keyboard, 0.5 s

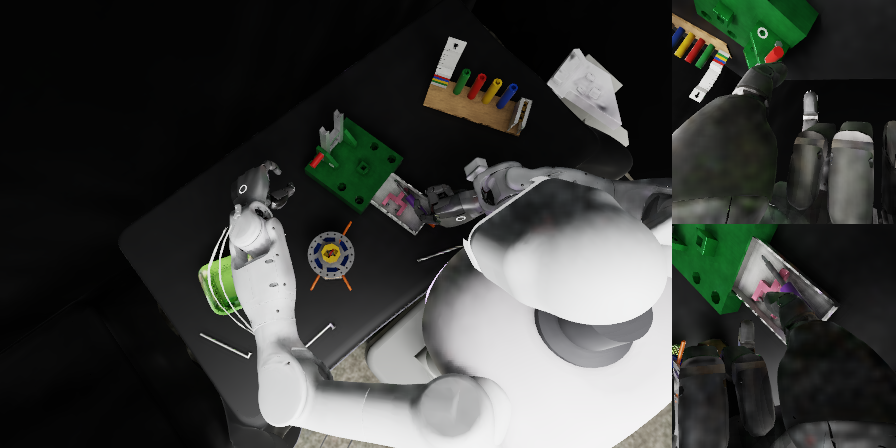R 205 1091 287, -54 63 56, 76 7 65, 25, tips -43 -79 195, -40 -112 195, -22 -78 94, -2 -80 88, 17 -86 79. L -134 1061 323, 37 86 34, -67 0 74, 30, tips -52 77 191, -51 117 191, -27 82 91, -7 83 86, 12 89 76. Camera 1208, -1 98 20, 100 1 0

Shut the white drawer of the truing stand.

R> d36 f56 s49 i4 q12 l2 z3 L> x1
